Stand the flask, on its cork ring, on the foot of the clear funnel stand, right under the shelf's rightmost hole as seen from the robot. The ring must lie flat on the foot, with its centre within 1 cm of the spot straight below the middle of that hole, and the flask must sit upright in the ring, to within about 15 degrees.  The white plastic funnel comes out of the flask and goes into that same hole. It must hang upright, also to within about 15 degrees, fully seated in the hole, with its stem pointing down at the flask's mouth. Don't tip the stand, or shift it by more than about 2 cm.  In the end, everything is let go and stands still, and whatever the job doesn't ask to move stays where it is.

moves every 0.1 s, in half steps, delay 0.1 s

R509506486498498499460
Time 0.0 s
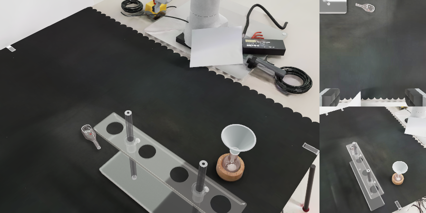C547 R490624469500600502424498565078e565538555

R516510470497494497460
R530520444494490493467
R535526428493488490489
R544532408492484490508
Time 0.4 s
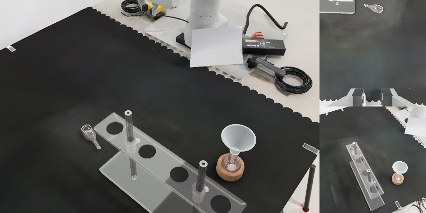C547 R496628460504600499420504560029e560536551

R551536398491482487500
R554538393491480487500
R553536394491480485500
R553534394491482485500
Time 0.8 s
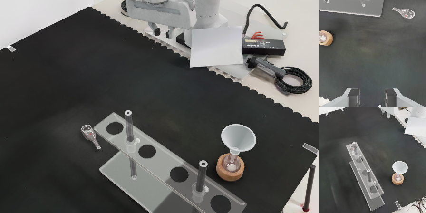C547 R507635439514599494413515547029e549532537

R553534394491482485500
R553536394493482486500
R553538394493482486500
R554536393494482484500
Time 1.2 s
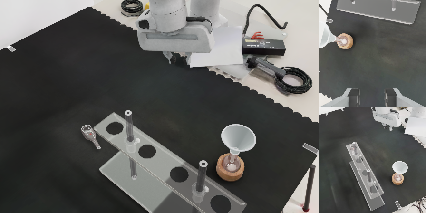C547 R519643418525597492410526534029e541533518

R554536393494482484500
R551534398494482484500
R550532402496482485500
R543528416498484486500
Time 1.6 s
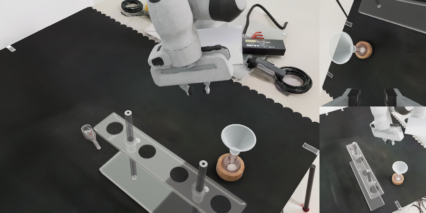C547 R530650397536593492409537521029e536538499

R538524423497486488500
R528520438498490490500
R525516450499492493500
R519510465501492494500
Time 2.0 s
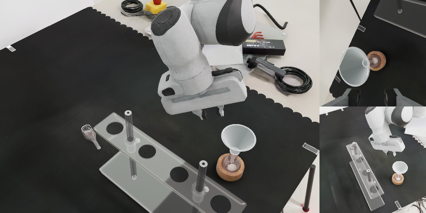C547 R537655384543590494411543513029e533544486

R514508474500494496500
R504504486
R500502496
hold
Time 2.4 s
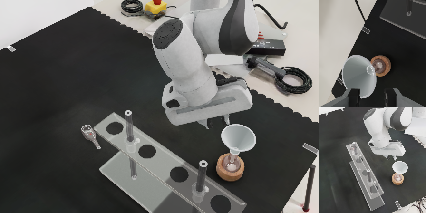C547 R539656380545589495411545511029e533547482

hold
R506512501
R512522499
R522540495
R527548490
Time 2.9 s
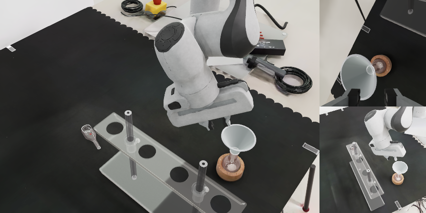C547 R541660380545589495411545511029e533549481

R524546491
R519538491
R514524493
R511518494
